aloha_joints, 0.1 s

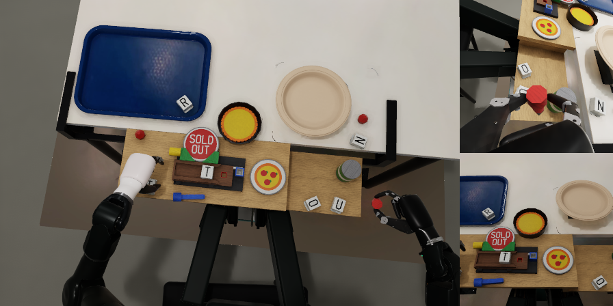R joints 1 -51 -8 -12 -1 0 29, 371 -328 119, 18 71 -68, 96 2 27, 25, tips 0 101 182, 1 141 180, -8 100 123, -30 101 120, -51 110 120. L joints -14 38 -1 -25 46 4 -55, 396 275 79, 5 -43 -90, 100 -3 7, 56, tips 13 99 186, 12 167 185, 14 106 127, 37 110 123, 59 116 121. Camera 226 54 1233, 22 2 -98, 9 -100 0
[-0.240, 0.667, -0.010, -0.428, 0.801, 0.067, -0.952, 0.76, 0.013, 0.099, 0.186, 0.012, 0.167, 0.185, 0.014, 0.106, 0.127, 0.037, 0.110, 0.123, 0.059, 0.116, 0.121, 0.018, -0.885, -0.141, -0.202, -0.024, -0.001, 0.511, 0.35, 0.000, 0.101, 0.182, 0.001, 0.141, 0.180, -0.008, 0.100, 0.123, -0.030, 0.101, 0.120, -0.051, 0.110, 0.120]

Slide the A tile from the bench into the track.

[-0.163, 0.751, 0.064, -0.348, 0.697, -0.029, -0.869, 0.85, 0.013, 0.099, 0.186, 0.012, 0.166, 0.185, 0.014, 0.106, 0.127, 0.037, 0.110, 0.123, 0.059, 0.116, 0.121, 0.018, -0.885, -0.141, -0.202, -0.024, -0.001, 0.511, 0.13, 0.000, 0.100, 0.182, 0.001, 0.141, 0.180, -0.008, 0.100, 0.123, -0.030, 0.101, 0.120, -0.051, 0.110, 0.120]
